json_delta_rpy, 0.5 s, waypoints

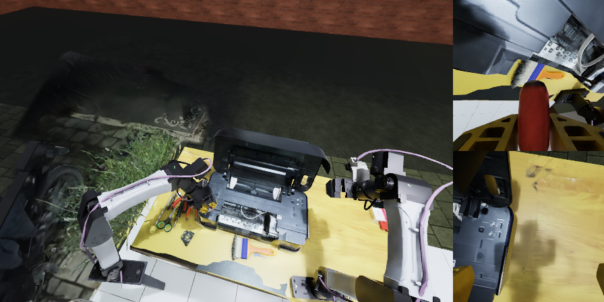R 270 -443 322, 47 -1 -88, 1 -100 2, 94. L 223 45 188, -16 -53 -83, 42 -80 43, 21. Camera -86 -23 904, 65 3 -76, 7 -100 3

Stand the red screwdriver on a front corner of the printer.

{"left": {"position": {"x": 1.9, "y": 17.8, "z": -0.5}, "rotation": {"roll": 5.9, "pitch": 24.0, "yaw": 17.6}, "grip": 0.00}}
